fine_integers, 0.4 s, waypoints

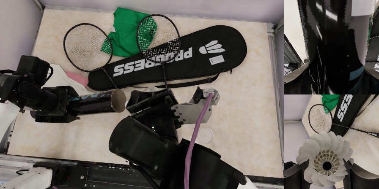R 249 15 338, 80 11 -59, -46 -53 -71, 45. L 238 243 168, 1 -15 -99, 100 9 -1, 62. Camera 149 3 776, 25 3 -97, 10 -99 -1
24874,1501,33828,-21489,11097,-10012,4459,23799,24300,16783,20466,22336,-1653,6171

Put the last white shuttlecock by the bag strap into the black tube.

25252,2164,33205,-21394,11183,-10288,3979,23800,24299,16783,20471,22333,-1655,2039
